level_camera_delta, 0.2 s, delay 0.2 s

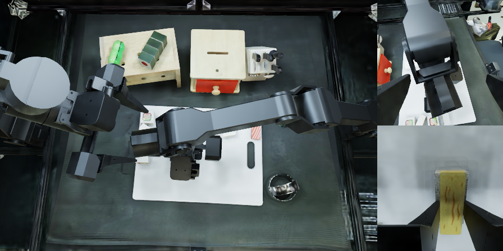R -11 714 119, 2 100 0, -100 2 7, 22. L -93 450 104, 75 65 -14, -18 -1 -98, 86. Camera 760, 0 97 26, 100 0 0

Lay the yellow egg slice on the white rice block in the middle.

R500507501500500500494 L500500500
